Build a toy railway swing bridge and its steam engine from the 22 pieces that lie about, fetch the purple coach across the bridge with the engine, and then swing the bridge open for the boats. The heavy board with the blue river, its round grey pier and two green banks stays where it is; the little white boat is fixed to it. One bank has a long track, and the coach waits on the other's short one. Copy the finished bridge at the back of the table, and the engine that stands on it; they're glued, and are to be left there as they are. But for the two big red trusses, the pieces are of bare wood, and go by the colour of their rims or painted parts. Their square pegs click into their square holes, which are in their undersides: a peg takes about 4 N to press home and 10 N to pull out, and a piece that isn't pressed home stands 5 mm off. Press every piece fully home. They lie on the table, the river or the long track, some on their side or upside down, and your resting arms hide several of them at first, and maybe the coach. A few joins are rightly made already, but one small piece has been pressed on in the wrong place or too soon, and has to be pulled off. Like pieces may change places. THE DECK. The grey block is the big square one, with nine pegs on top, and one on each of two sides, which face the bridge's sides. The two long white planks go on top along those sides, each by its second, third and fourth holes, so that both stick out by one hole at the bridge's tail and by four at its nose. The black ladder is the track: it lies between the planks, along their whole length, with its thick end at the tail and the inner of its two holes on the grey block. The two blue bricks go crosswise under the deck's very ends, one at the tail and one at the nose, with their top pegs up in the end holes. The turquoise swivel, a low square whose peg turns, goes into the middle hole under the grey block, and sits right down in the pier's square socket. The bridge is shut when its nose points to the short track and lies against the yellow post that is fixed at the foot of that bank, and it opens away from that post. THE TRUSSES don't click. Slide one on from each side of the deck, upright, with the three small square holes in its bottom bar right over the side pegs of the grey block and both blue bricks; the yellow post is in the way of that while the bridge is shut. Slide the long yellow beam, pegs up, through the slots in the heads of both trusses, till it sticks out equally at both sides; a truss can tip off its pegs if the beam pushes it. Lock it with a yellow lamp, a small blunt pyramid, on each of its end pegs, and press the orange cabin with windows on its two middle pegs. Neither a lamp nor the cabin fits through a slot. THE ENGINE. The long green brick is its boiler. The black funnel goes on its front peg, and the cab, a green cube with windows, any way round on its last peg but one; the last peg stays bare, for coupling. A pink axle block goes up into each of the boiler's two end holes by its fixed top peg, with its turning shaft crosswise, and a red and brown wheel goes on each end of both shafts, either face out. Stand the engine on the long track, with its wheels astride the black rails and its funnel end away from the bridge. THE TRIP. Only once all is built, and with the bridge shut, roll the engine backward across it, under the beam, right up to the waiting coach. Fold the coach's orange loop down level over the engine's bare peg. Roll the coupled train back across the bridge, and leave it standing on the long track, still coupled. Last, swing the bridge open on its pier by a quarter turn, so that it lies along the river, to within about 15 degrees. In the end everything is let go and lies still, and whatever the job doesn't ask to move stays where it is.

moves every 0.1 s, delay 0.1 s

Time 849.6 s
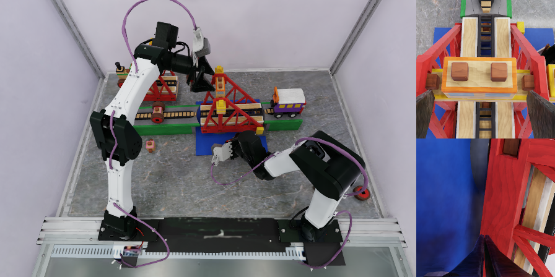C561 R526703370457550575491415552000 L507645391594535502502502400071

L502504498
L501505499
L501503499
L501502500
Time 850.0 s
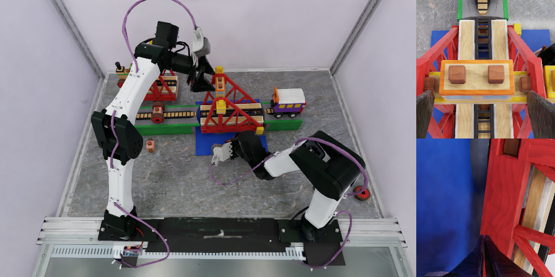C561 R526703370457550575491415552000 L507645390594534500500501400071

hold
hold
L487496500
L474491500
L464493500497495503500
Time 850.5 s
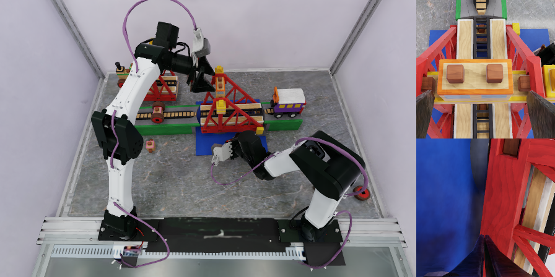C561 R526703370457550575491415552000 L506645390594534499499500400071

L457497501495491507500
L459508498491485511500
L464511495490482514500
L466513494491478516495
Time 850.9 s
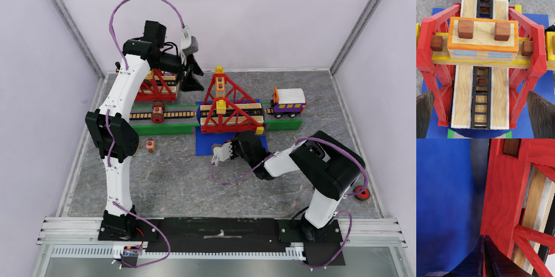C561 R526703370457550575491415552000 L496647391592539503506494400071

L465508496492475517495
L462505501495472517493
L461504506496471516500
L461507508496469516494
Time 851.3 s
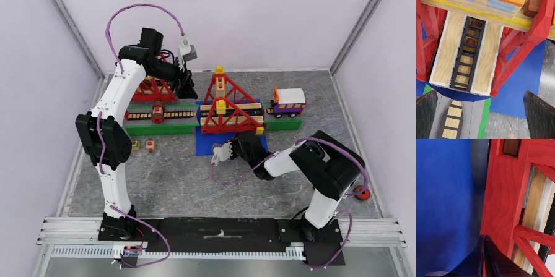C561 R526703370457550575491415552000 L489653387584553513525483405065

L460509509496468515500
L460510508497467514494
L460509508498467513500
L459506509500466513495
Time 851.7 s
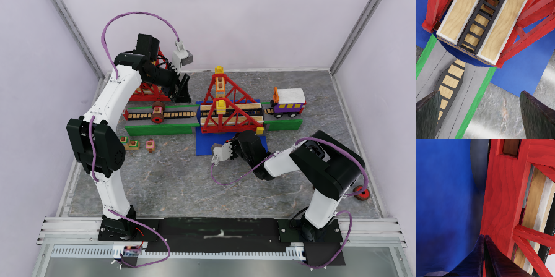C561 R526703370457550575491415552000 L480660386571566525549480415059

L459504511502466512500
L459505511502465511500
L459505511503464511500
L458504511504464510500
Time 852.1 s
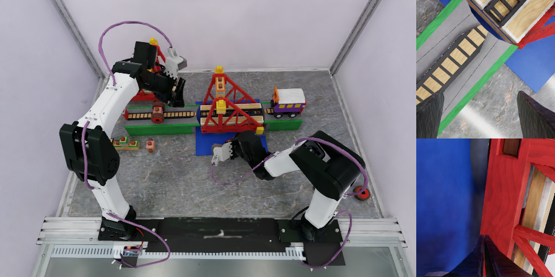C561 R526703370457550575491415552000 L472666385555575537571482431056

L458504511505464510500
L458503511507463509500
L457502511508463508500
L466496512509471506500
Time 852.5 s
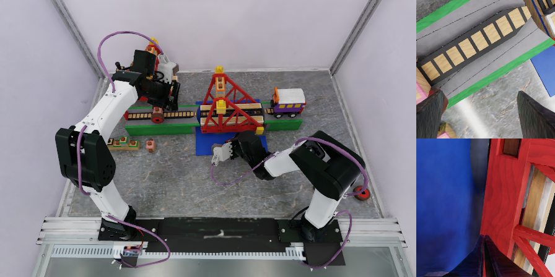C561 R526703370457550575491415552000 L464672385536581546588487454056

L468494512510472506500
L469493513510474505500
L469494510510474505500
L474491509509479504500
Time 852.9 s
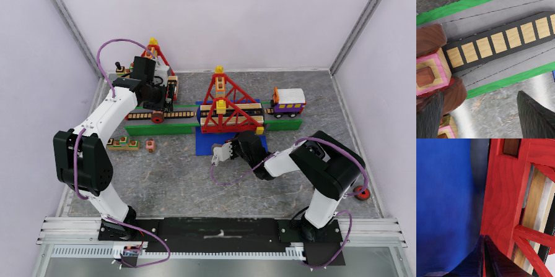C561 R526703370457550575491415552000 L458676385522582553596492472056

L476490509510481504500
L477488509510483504500
L477490508510483504500
L478490507510483504500
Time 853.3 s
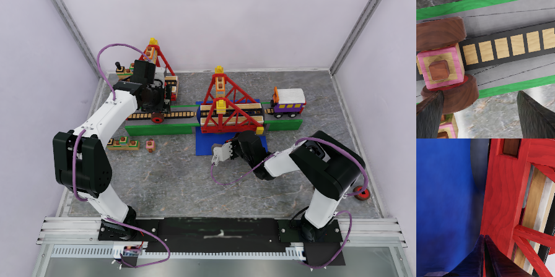C561 R526703370457550575491415552000 L454678385514582556598495483056

L478490507510483504500
L478490507510483504500
L480488507509486503500
L483487507509488503500
